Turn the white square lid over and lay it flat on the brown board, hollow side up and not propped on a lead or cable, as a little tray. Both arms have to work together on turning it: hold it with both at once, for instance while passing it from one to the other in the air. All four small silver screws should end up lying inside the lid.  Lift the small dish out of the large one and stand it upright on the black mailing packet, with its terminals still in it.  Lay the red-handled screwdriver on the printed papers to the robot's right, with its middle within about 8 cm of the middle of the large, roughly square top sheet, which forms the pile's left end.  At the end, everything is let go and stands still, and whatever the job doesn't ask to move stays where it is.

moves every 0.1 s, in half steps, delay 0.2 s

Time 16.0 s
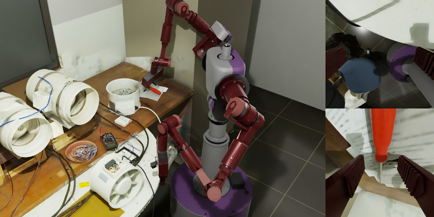C534 R481798758486586549432528432044e518645726 L501804546498600501491499600092e559786506

R498472500e507482565
R498472498
R500482498
R500494500
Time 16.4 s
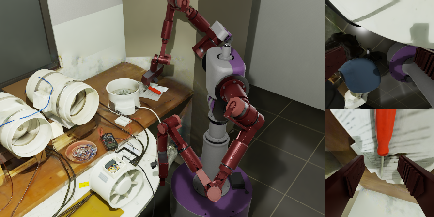C534 R481792758487586549432528432044e520641735 L501804546498600501491499600092e559786506

Re497502514
Re497502514
hold
hold
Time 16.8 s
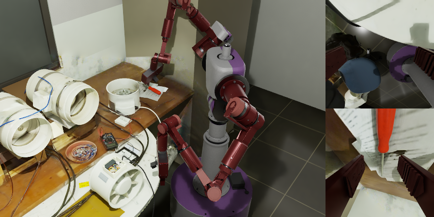C534 R481791758486586549432527432044e521640738 L501804546498600501491499600092e559786506

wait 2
R501494488498498498500e503498506
R504480458497488494500e517490512
R513460421495476489500e533480516
R522442392495468487500e546472521
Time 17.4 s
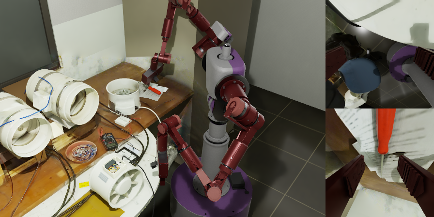C534 R481791757487587548433528432044e522640738 L501804546498600501491499600092e559786506

R534426375494460483500e554470524
R546414372494454481500e562468527
R557410383496454483500e564470525
R559416402498456486500e558476520
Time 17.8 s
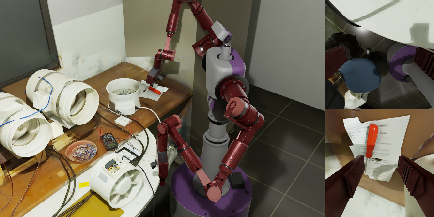C534 R488777733486590541459532415044e532634743 L501804546498600501491499600092e559786506

R552432427499464488500e546482517
R535458457501478494500e529490511
R514482483500492498500e512496505
R500496496
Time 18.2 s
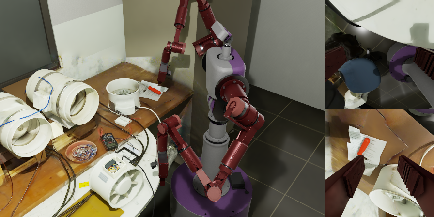C534 R499762714484592536489534407044e542630747 L501804546498600501491499600092e559786506

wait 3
R498500498e498500502
R489500487498496498500e488504497
R477502471497490494500e477508489
R464504456497486490500e464514482
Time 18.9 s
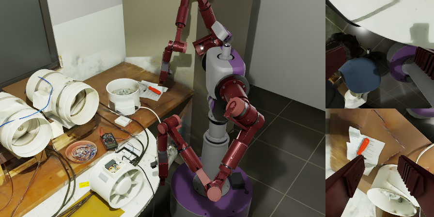C534 R500761712484592535492534406044e542630747 L501804546498600501491499600092e559786506

R455506447497482488500e452522475
R446510438495478487500e445528472
R437512431495476487500e437534469
R429516428496474485500e432542462
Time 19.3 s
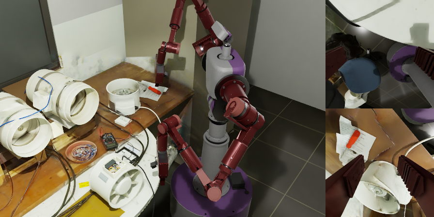C534 R491761702487594531506531405044e534633743 L501804546498600501491499600092e559786506

R426524426494472483500e428548460
R421530427494470483500e428556460
R419534429494468485500e428562458
R419538433494468485500e432568459
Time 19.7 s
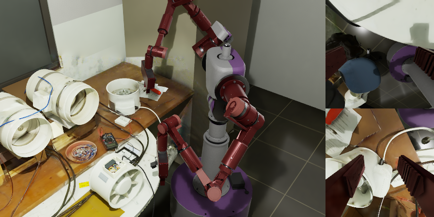C534 R476765687492597524529525408044e521642736 L501804546498600501491499600092e559786506

R420544437494468485500e434574457
R424550442494470485500e440578457
R429554448493470487500e446580460
R434556455493470489500e454580463
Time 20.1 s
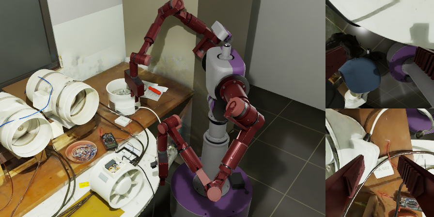C534 R458772673497598518554517418044e507657727 L501804546498600501491499600092e559786506

R440554461493472489500e459578465
R447554468493476489500e467574466
R456552475495478491500e473570471
R464548480495480493500e478562476
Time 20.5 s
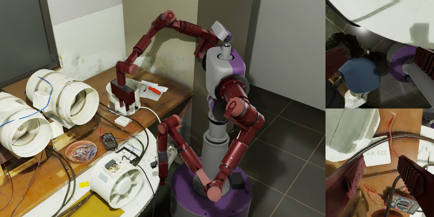C534 R444783664502599512572508431044e497673719 L501804546498600501491499600092e559786506

R471542485494482495500e484554480
R479534490496486496500e490544483
R485524492498492496500e494534485
R492516495500496498500e495522489
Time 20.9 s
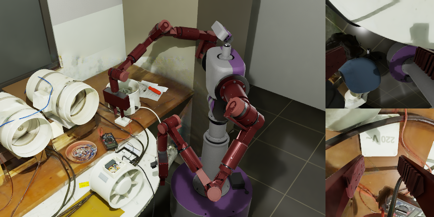C534 R437792660504599509582502443044e493685715 L501804546498600501491499600092e559786506

R498508498e498508498
hold
hold
hold
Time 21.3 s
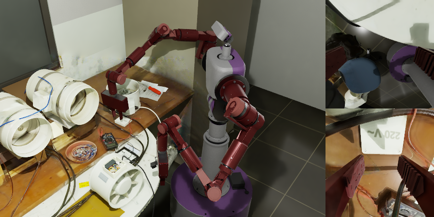C534 R435795659505599509584500445044e492689713 L501804546498600501491499600092e559786506

hold
R500510500500500500540 L500500500500500500460
R500520500498500500540 L500500500500500500460
R500524500500500500526 L500500500500500500460e501474470
R500522500500500500508 L500498500500500500469e502466460
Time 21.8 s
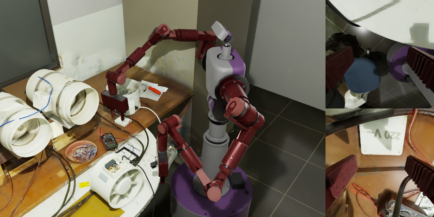C534 R435796659506599509584500446075e492690713 L501804546498600501491499600064e559786505

R498518500e486526515 L498498496500500500485
R498516500e486526517
R500516502 Le503472470
R502514500 Le502464462
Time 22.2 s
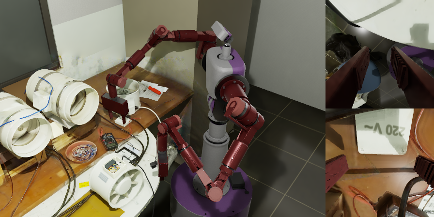C534 R435800658505600508584500446091e491693714 L501804546498600501491499600028e559782501

R502512502
R504510504
R503508506e490514519
R501508506e490518521 Le501472474
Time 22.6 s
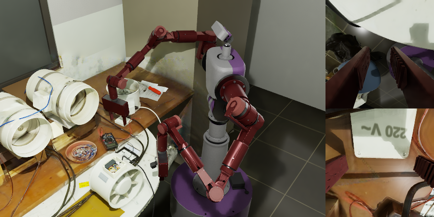C534 R436803659506599509584500446091e489695715 L501804546498600501491499600027e559779498

R502508504 Le501472474
R504506502
R502504502
R502504504
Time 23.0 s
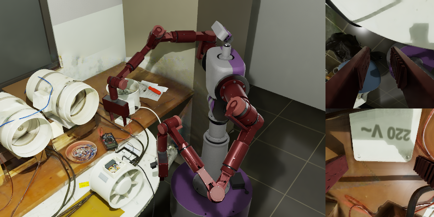C534 R436804660505599509584500446091e488697718 L501804546498600501491499600027e560777495

R502504504e492514515
R502504502e492518515 Le500480484
R502506502 Le500480484
R502506502
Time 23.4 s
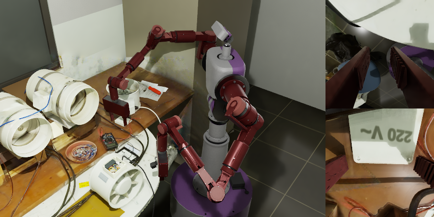C534 R436805660505600508584500446091e487698720 L501804546498600501491498600027e560776495

R502504504
R502504504
R502504502
Re495514512
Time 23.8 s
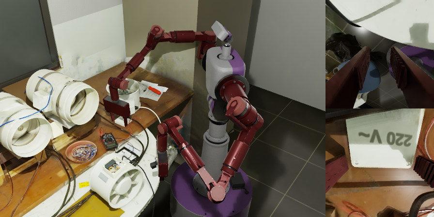C534 R437806661506599509584500446091e487699721 L501804546498600501491499600027e560774493

R500504502e493518513
R502506504 Le499488492
R502502502 Le499488490
hold
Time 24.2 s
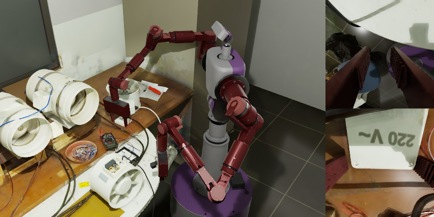C534 R437807662505599509584500446091e486701723 L501804546498600501491498600027e560774493

hold
hold
hold
R500500500500500500460
R500500500500500500460
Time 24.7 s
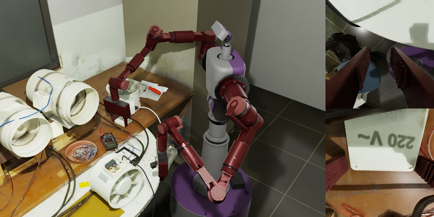C534 R437807662505599509584500446091e486701723 L501804546498600501491498600026e560773492

R500500500500500500460
R500500500500500500460
R500502500500500500460
hold
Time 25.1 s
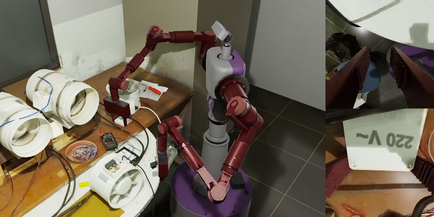C534 R437807662505599509584500446080e486702723 L501804546498600501491498600026e560773492

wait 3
R493498491500498500490
R488496481498496502490
R487496474496494502490
R487494474496494502490
R486494476
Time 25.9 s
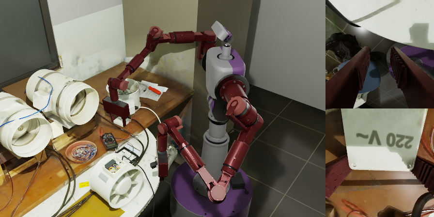C534 R435807660505600508585500447080e486703721 L501804546498600501491498600026e560772492

R486496478498496502490e504524480
R490490481494486503490e497510508
R492482483489478505490
R491480489491482505490
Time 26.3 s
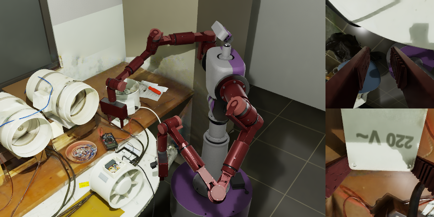C534 R432805654503600505588500452080e487705718 L501804546498600501491498600026e560772492

R497478494496492504490
R500474498
R500470500
R498470500e499496508
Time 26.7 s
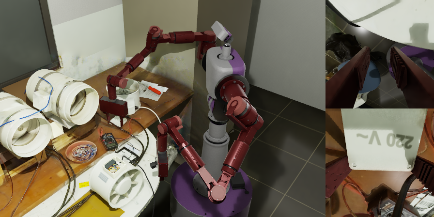C534 R431801653500600501592501461080e486703721 L501804546498600501491498600026e560772492

R498470500e499498508
R500472500
R502474500
R500480500
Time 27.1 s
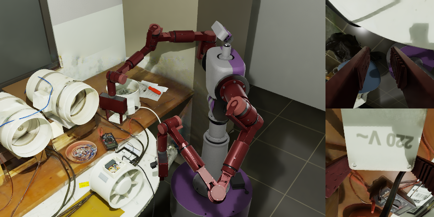C534 R431795652500600500592501461080e486701722 L501804546498600501491498600026e560772492

R498490500
hold
hold
hold
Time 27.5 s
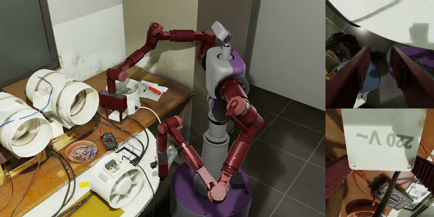C534 R431792653499600501592501461080e486699723 L501804546498600501491498600026e560772492

hold
R508502497496500496490e497504506
R530502487486500482490e492514521
R553496474471500467490e486528539
R570480463457500455490e482540558
R571450457441500447490e480548574
R559410460429500446490e483556585
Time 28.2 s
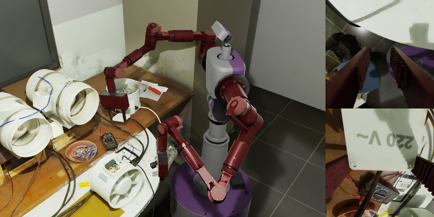C534 R439791648517597485590479463080e484703728 L501804546498600501491498600026e560772492

R537368474421500449490e488560591
R506330501412502458490e494562598
R476306534407506468490e501560603
R452298573408510478490e508554597
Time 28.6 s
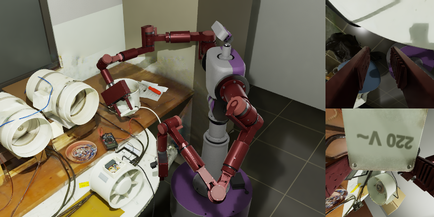C534 R450768640549563440574433490080e482715746 L501804546498600501491498600026e560772492

R442304606415510489490e512548590
R442326627424512496490e516540578
R452358626438514501490e517532568
R464398607453512503490e515522552
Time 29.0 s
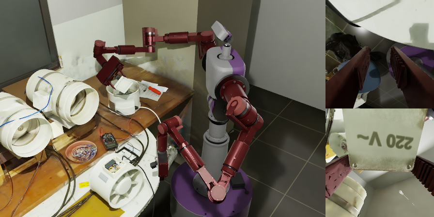C534 R441726657550507414565432533080e483725764 L501804546498600501491498600026e560772492

R481440566474506503490e509512527
R493480525490502501490e503504510
R497496506
hold
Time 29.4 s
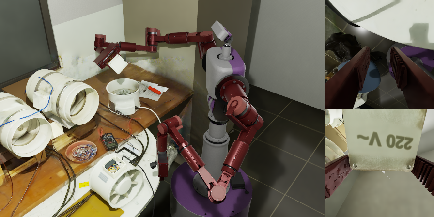C534 R435707675545482412569444547080e486729774 L501804546498600501491498600026e560772492

hold
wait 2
R484496502488504497490e499518488
R442492512459514488490e496556459
R409504526440522477490e499584436
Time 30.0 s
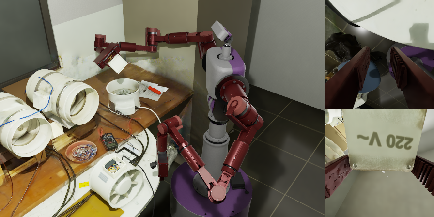C534 R434707676544480413569445547080e486731773 L501804546498600501491498600026e560772492

R423520528452518479490e502572442
R466514514479508490490e501534472
R494502501
hold
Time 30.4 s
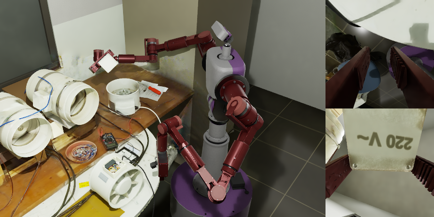C534 R420708680530449419569453555080e485743764 L501804546498600501491498600026e560772492

hold
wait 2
L491498513502498500500e489498505
L460492550512494501500e462494516
L423478600526488503500e430484531
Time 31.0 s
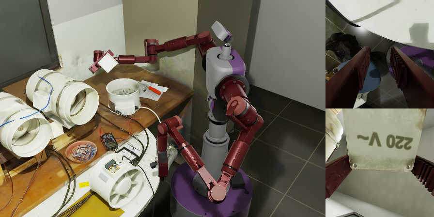C534 R420708680529447420569454556080e486744763 L500804546498600502490498600026e558772493

L391454649538482504500e399468545
L371426687544478501500e377448561
L362394715549474497500e363424578
L365360731551472493500e362398588
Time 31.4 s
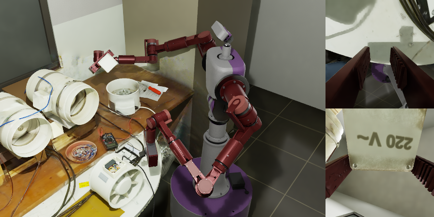C534 R420708680529447420569454556080e486744763 L482798571496597523479477595026e543766500

L374332736549468491500e371374597
L386310733545466489500e388356605
L400300719543466489500e412346609
L417302696539466488500e439348604
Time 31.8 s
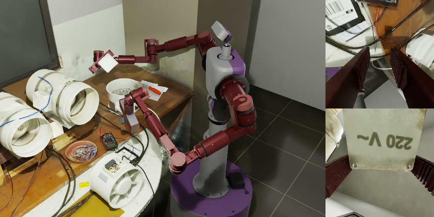C534 R420708680529447420569454556080e486744763 L454768619492583555455448572026e517745518

L434316668535470490500e461360596
L449340633529474493500e481380582
L466376595521480494500e493410564
L482426556512488497500e498446538
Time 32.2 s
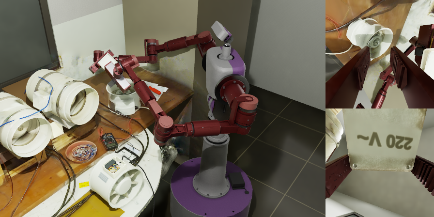C534 R420708680529447420569454556080e486744763 L437729658482566573435436541026e504717538

L494472521504496500500e500480514
L500496504
hold
hold
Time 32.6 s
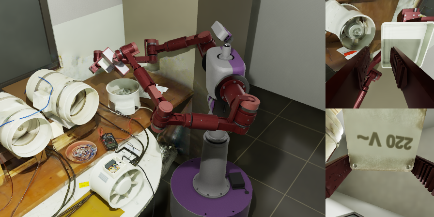C534 R420708680529447420569454556080e486744763 L433715669478560577431435531026e503706546

hold
L495508512500502498500e498500516
L486524535498504496500e495500546
L488528541496504496500e494500554
L495514524e497500530
L499504506
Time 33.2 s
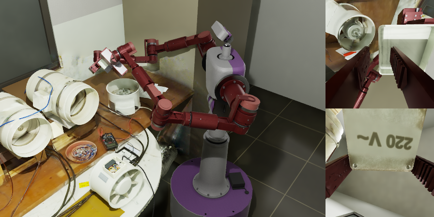C534 R420708680529447420569454556080e486744763 L431718672480561577431436533026e503706550

hold
hold
hold
L500500500500500500474
L500500500500500500474
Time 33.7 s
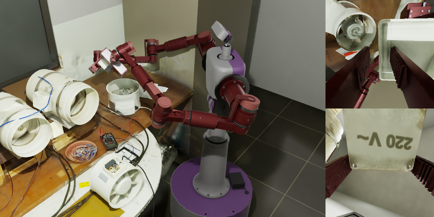C534 R420708680529447420569454556080e486744763 L431719675481562576430437534026e502706554

L500500500500500500495
hold
hold
hold
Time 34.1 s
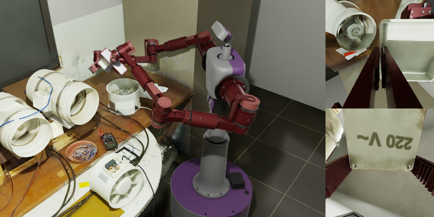C534 R420708680529447420570455555080e486744763 L431719675481562576430437533002e502706554

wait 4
R502500500500500500514
R502500500500500500513
R500502500500500500508
hold
hold
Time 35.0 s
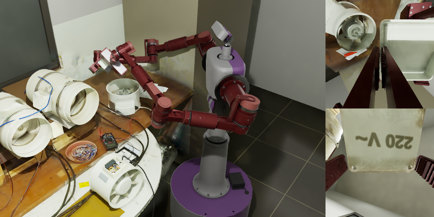C534 R420708680529447420569454556094e486744763 L431719675481562576431436534002e502706554

hold
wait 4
L505476472e502492478
L518436422e511478439
L522426410e513474431
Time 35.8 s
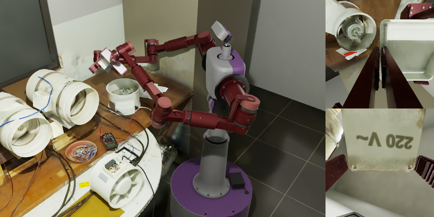C534 R420708680529447420569454556093e486744763 L432719674481562576430437534002e502705553

L509460451e508486463
L501490488
hold
hold
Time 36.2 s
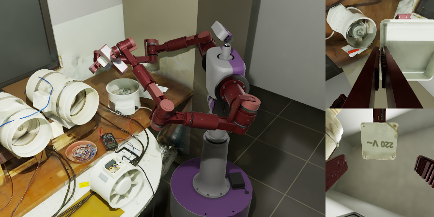C534 R420708680529447420569454556093e486744763 L434708660480562576430437533002e504702544

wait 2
L497526506494498495499e497502510
L494592515482490482499e492508535
L493668525467478470499e489518565
L499724524452468463499e488526591
L511746509444462464499e494530612
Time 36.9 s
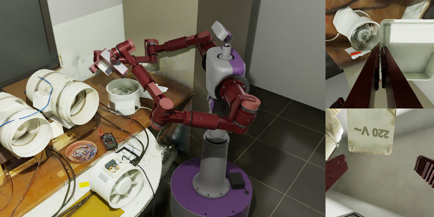C534 R420708680529447420569454556093e486744763 L433722663482570569423447534002e503703549

L519736492439458471499e500536617
L523706476440458481499e508536617
L523660472447462490499e513534604
L517608474458470498499e515526582
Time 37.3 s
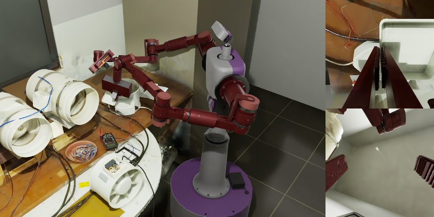C534 R420708680529447420569454556093e486744763 L435766663487593535406478525002e502709568

L512558485476482501499e511516549
L505522494492494501499e504506515
L500504498
hold
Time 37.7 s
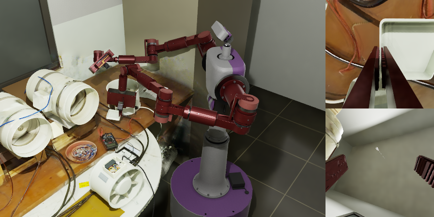C534 R420708680529447420569454556093e486744763 L439791659487599502401487508002e505714586

hold
hold
L500532500e500516502
L500588500e500548504
L502602500e502556504
